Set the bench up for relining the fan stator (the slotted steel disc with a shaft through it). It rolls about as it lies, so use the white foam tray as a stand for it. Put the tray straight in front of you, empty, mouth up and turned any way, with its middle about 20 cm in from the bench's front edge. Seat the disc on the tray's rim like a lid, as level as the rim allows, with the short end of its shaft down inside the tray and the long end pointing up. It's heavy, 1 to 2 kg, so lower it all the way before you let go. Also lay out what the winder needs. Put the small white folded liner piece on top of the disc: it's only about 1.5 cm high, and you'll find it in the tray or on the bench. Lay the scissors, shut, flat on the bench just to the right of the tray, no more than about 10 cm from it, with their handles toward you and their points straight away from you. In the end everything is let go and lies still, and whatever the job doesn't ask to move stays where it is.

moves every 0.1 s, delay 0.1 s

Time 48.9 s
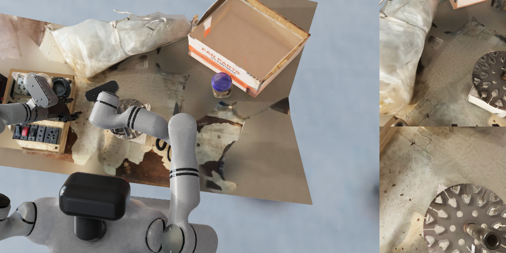C579 R446837313505600504591494541027e492753293 L401825328541587528555501416048e324752275

R533470475500501500508
R534470475500500500510
R533470475500500500506
R521483486
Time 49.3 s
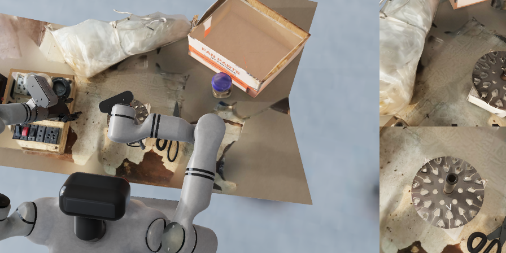C579 R459825302504600504591494541038e506747292 L401825328541587528555501416048e324752275

R507495497
hold
hold
hold
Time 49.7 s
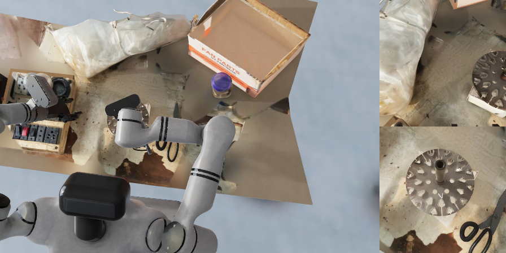C579 R463822300505600504591494541039e511745291 L401825328541587528555501416048e324752275

hold
hold
hold
hold
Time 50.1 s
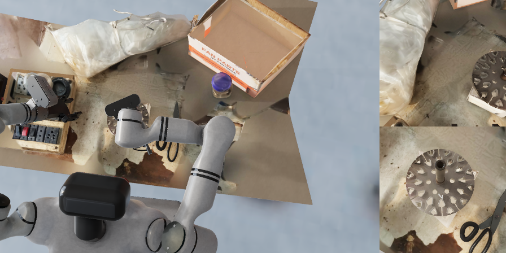C579 R463822300505600504591494540039e511745291 L401825328541587528555501416048e324752275

hold
hold
hold
hold
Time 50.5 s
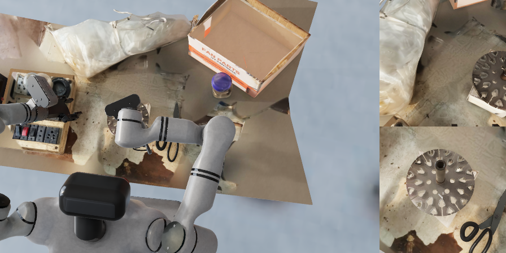C579 R463822300505600504591494541039e511745291 L401825328541587528555501416048e324752275

hold
hold
hold
hold
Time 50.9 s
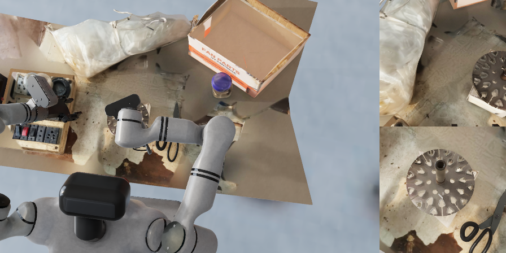C579 R463822300505600504591494541039e511745291 L401825328541587528555501416048e324752275

done
